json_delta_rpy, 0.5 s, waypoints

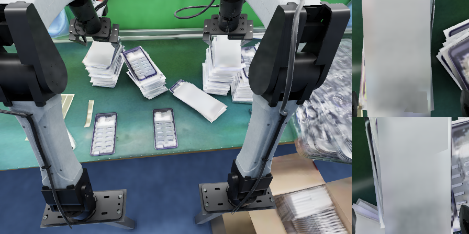R 444 -228 198, 34 -24 -91, -26 -95 16, 98. L 485 193 171, 39 3 -92, -6 -100 -6, 97. Camera -91 -5 562, 55 -8 -83, -8 -100 4

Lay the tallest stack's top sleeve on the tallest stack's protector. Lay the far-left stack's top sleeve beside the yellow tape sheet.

{"right": {"position": {"x": 16.6, "y": -18.2, "z": 5.0}, "rotation": {"roll": -0.1, "pitch": -0.4, "yaw": 0.7}}, "left": {"position": {"x": 16.9, "y": 12.2, "z": -0.6}, "rotation": {"roll": 1.4, "pitch": 0.4, "yaw": 0.2}, "grip": 1.00}}
